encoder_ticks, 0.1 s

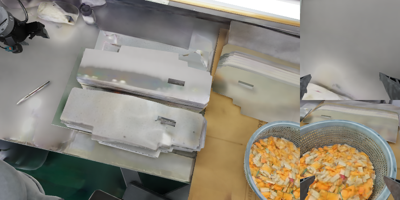R joints 5 49 -33 -119 51 6 34, 251 -401 155, 75 31 -58, 37 -93 -1, 82. L joints 8 -9 20 -65 55 -47 -7, 410 567 80, 35 -8 -93, -51 82 -26, 83. Camera 101 7 824, 32 14 -94, 40 -92 0
2110,2607,1667,692,2626,2119,2435,82,2139,1946,2270,1313,2670,1509,1972,83

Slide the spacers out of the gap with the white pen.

2110,2607,1667,692,2626,2119,2435,82,2036,1953,2382,1291,2790,1484,2052,83
